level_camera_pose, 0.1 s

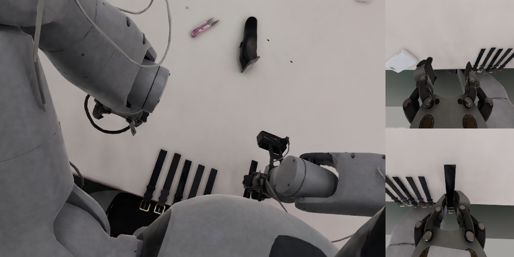R 392 821 20, -1 100 0, 96 1 -28, 17. L 53 766 173, 0 100 0, 95 0 -32, 72. Camera 885, 27 94 19, 96 -28 0
R598705255499600500596501472017 L513691293500600500595500468072

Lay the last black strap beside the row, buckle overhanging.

R591706252499600500596501471000 L511690297500600500595500468073
